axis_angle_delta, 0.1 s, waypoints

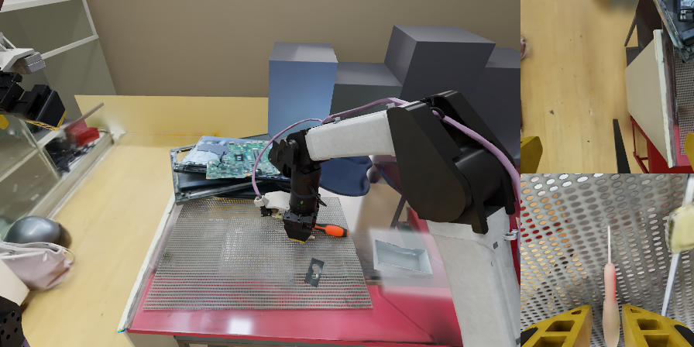R 331 -98 18, -1 0 -100, 98 -20 -1, 20. L 272 386 306, 43 0 -90, 2 -100 1, 94. Camera -110 -54 525, 79 9 -61, 11 -99 0

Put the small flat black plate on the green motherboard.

right position: -0.2 -1.0 5.2; rotation: -0.74 -0.50 -0.45 0.3; gripper: 2.0
left position: -0.3 -5.0 -2.1; gripper: 4.4
